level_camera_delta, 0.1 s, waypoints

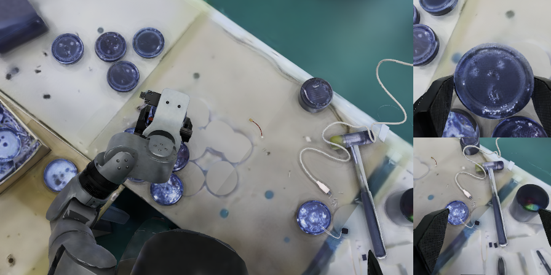R 292 785 -15, -7 57 82, 100 3 6, 82. L -70 911 241, 5 76 65, 95 17 -27, 64. Camera 973, 0 98 21, 100 0 0

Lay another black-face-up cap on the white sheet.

R500500500 L389492533512459491475
